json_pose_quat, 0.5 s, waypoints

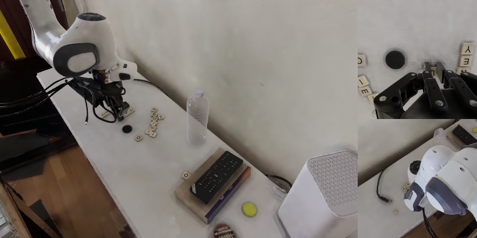R 450 -20 13, 0 0 -100, -1 100 0, 17. Camera 177 -588 575, 51 50 -70, 69 -73 -3
{"arm": {"position": [0.450, -0.020, 0.013], "rotation": [0.002, 0.003, -1.000, -0.001], "gripper": 0.017}}

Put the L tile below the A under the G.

{"arm": {"position": [0.450, -0.021, 0.014], "rotation": [0.003, 0.004, -1.000, -0.002], "gripper": 0.029}}
